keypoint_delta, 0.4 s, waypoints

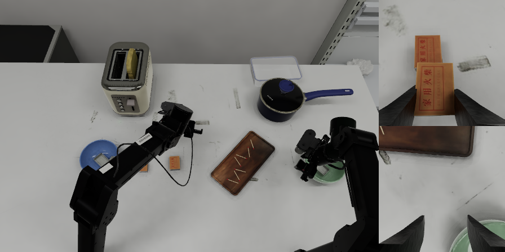R 371 811 331, -23 95 20, 62 -1 78, 45. L -25 826 487, 16 73 66, 97 -1 -23, 37. Camera 902, 0 87 50, 100 -1 0

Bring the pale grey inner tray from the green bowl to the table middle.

R580500521513506487536510478 L498501501488502506496499500
